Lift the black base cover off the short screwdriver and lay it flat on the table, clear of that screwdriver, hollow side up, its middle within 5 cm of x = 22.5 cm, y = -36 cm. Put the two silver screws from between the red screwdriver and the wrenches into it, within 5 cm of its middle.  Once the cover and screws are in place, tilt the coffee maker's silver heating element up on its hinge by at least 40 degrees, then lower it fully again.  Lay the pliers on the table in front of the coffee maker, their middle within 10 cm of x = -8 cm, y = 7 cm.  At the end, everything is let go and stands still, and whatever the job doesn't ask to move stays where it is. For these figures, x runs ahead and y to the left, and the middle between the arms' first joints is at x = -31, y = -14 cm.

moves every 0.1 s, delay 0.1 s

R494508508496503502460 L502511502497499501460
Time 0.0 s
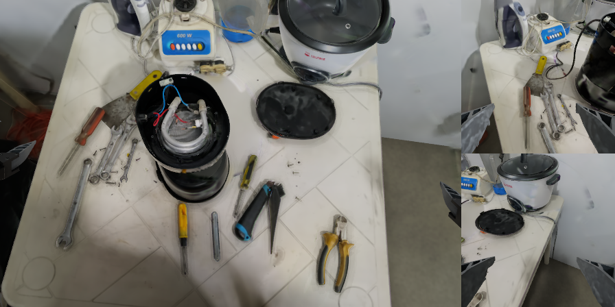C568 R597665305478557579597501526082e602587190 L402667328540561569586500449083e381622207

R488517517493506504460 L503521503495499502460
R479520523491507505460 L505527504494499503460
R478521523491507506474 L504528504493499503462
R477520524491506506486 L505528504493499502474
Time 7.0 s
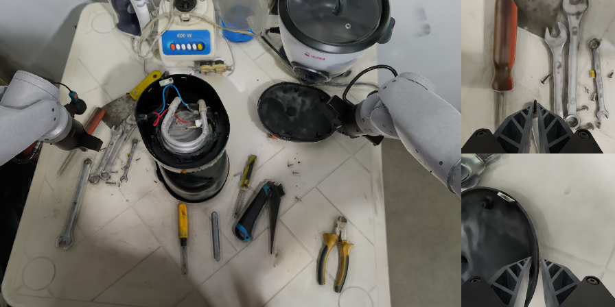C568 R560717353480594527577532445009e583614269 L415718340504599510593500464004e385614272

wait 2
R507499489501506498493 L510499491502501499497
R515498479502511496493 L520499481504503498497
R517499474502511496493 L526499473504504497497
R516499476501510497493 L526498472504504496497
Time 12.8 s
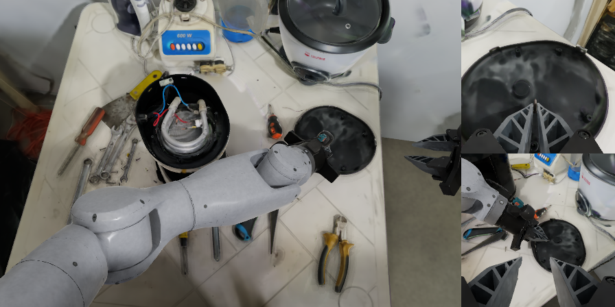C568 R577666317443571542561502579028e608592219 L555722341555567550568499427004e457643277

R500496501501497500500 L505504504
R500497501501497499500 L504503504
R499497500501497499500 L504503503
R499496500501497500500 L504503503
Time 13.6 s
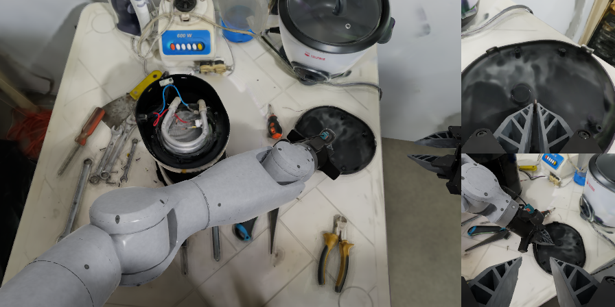C568 R577664317441571539556501583028e608592219 L557724344554567550568499427004e463641277

hold
hold
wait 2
L500500500500501500514
L500500500500500500508
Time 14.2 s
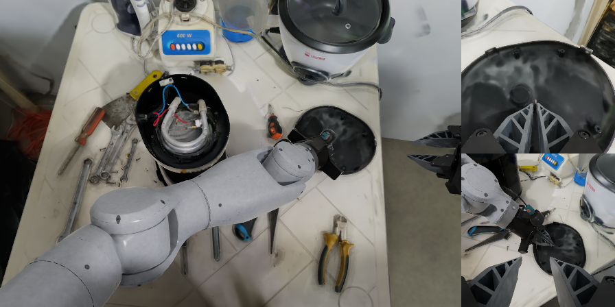C568 R577664317441571539556501583028e608592220 L557724343555567550568499427005e463641277

hold
hold
hold
hold
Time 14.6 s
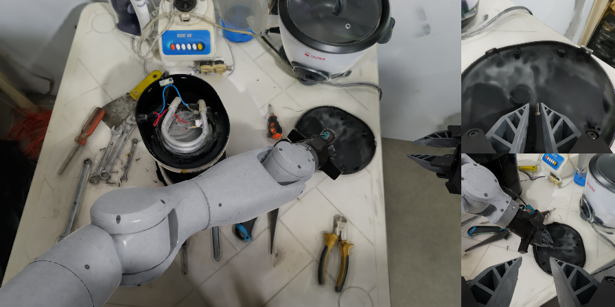C568 R577664317441571539556501583028e608592220 L557724344555567550568500427012e462641277

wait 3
L495488493
L490476487
L481479481
L476488477498499499500
L474495474497499499500
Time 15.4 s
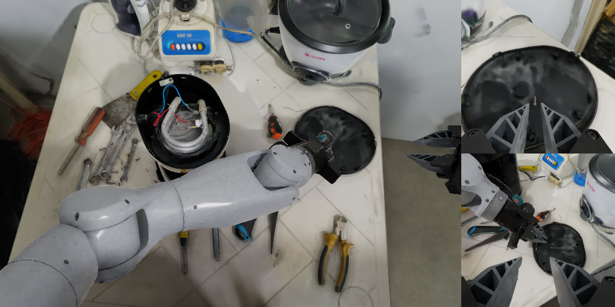C568 R577664317441571539556501583028e608592220 L552717338554567550569499427012e450644278

L474496474497499499500
L472499474497498499500
L472500474497498499500e467511481
L473500473497499499500e468510479
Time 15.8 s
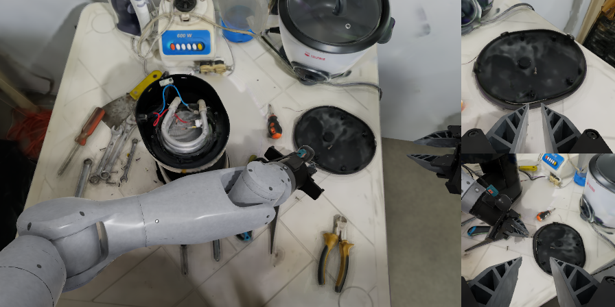C568 R577664317441571539556501583028e608592220 L542715328554568549570495429012e435648274

L473500472497498499500
L472501473498498499500
L473501472497498499500
L472501473497498500500
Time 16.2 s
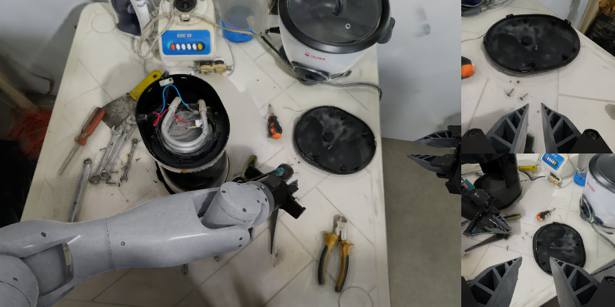C568 R577664317441571539556501583028e608592220 L531715318554569548572491431012e423650267

L473499473497498499500
L472499474497498499500
L471500474
L472500474498499499500
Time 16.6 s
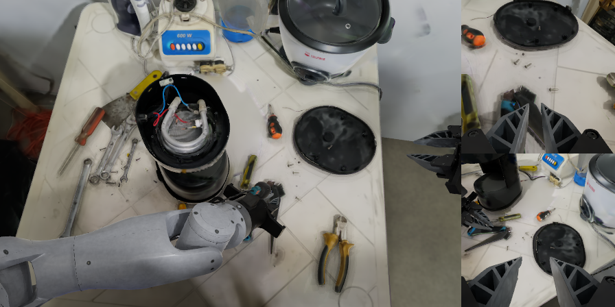C568 R577664317441571539556501583028e608592220 L519714307554570547574488434012e410649260

L471501474497498499500e473493477
L469501475497498500500e473491476
L469500477497498499500
L467500481497499500500
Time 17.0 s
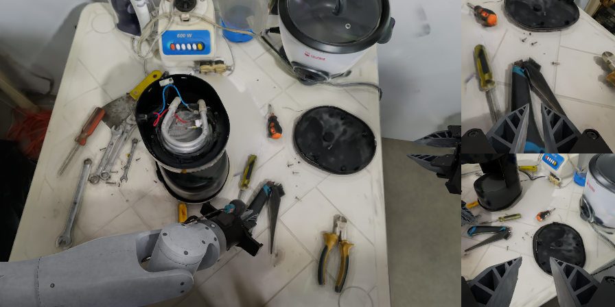C568 R577664317441571539556501583028e608592220 L509714299554571546575484436012e401646254

L465501484497499501500
L463500488497501503500
L462501489496504506500
L461500494497505508500
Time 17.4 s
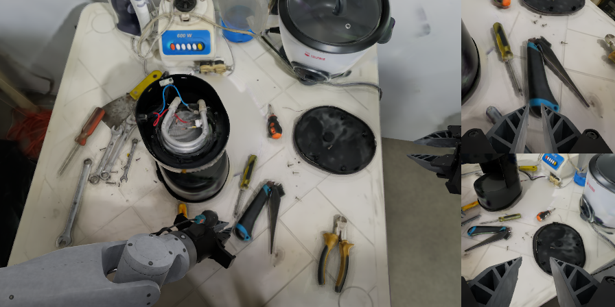C568 R577664317441571539556501583028e608592220 L494714292552575540575483436012e389637250

L461499498497505507500e480477494
L461499501497504507500e481477494
L460500502498504507500
L462500503497504507500
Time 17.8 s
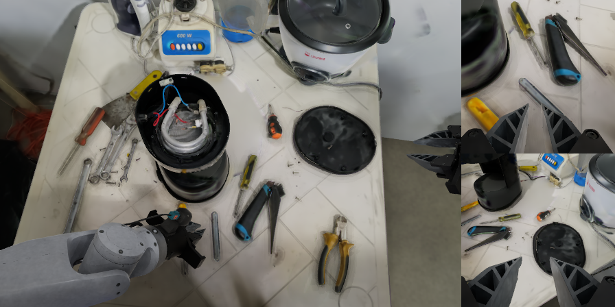C568 R577664317441571539556501583028e608592220 L481714292548581535572487432012e382629249

L460500507497504508500
L462499510498504507500
L462500512498505507500
L461501515497505508500
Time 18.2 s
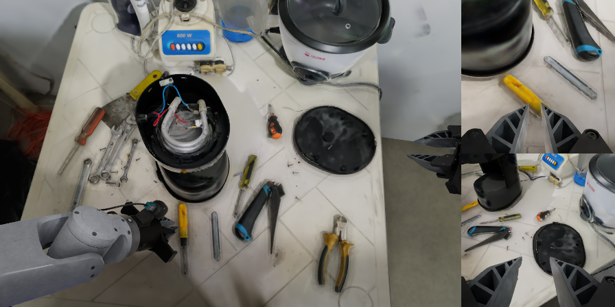C568 R577664317441571539556501583028e608592220 L467714294542586528568490428012e377620249

L461501518498504508500
L464501522498504508500
L465501522497504508500
L467500527498504507500
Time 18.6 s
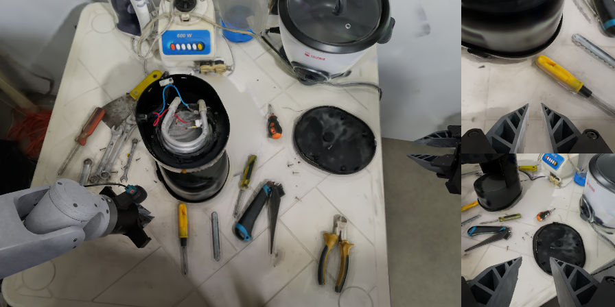C568 R577664317441571539556501583028e608592220 L453715300535591520564493423012e376615251

L468501528498504508500
L471502530498503508500e505506509
L476501530498504506500
L476501531497504506500
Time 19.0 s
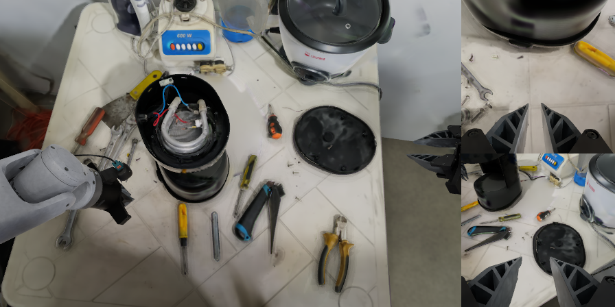C568 R577664317441571539556501583028e608592220 L441716312526596514558496419012e377615256

L475502532497503507500
L477502532498503506500
L477502531498504506500
L477502531497504507500
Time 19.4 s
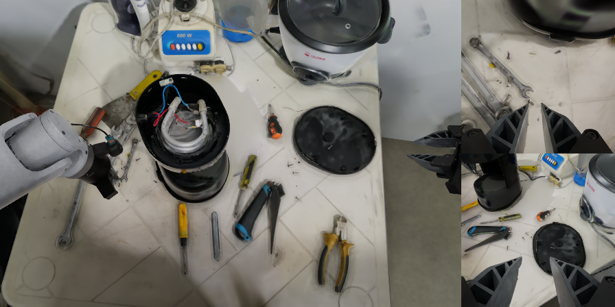C568 R577664317441571539556501583028e608592220 L433717323519598510554498416012e381617262

L478502531497504507500
L487500520499502504500
L488500517500502503500
L486502516498503504500
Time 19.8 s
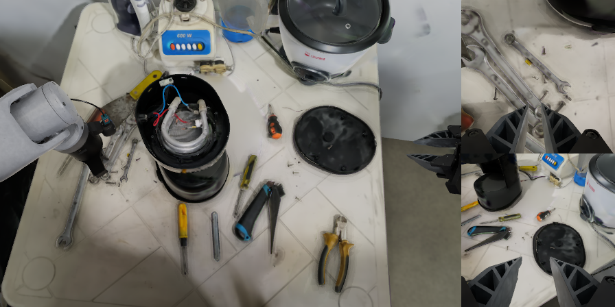C568 R577664317441571539556501583028e608592220 L426718333512599506550499413012e386618270

L485501519498502504500
L492500513
L493500510500501502500
L493501508499502503500
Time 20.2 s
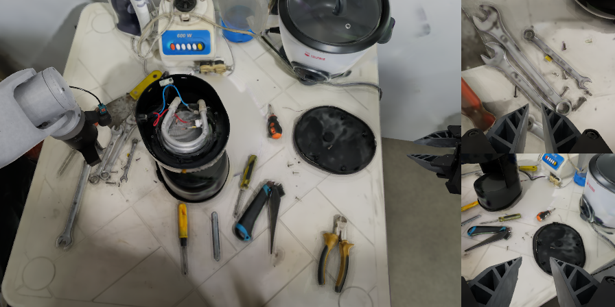C568 R577664317441571539556501583028e608592220 L422718339508600504548499412012e389617274

L493501509499501503500
L494501508
L495501506500501501500
L495500505
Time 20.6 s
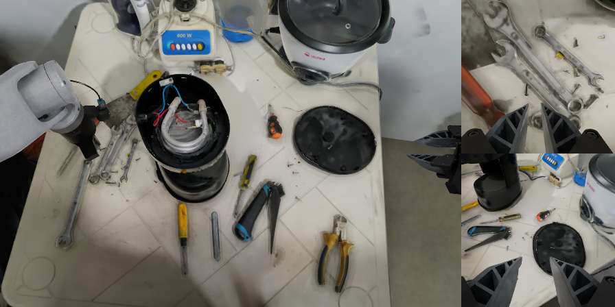C568 R577664317441571539556501583028e608592220 L419718342506600503547500412012e391618277

L496500505499501502500
L496500505
L497501505
L497501503
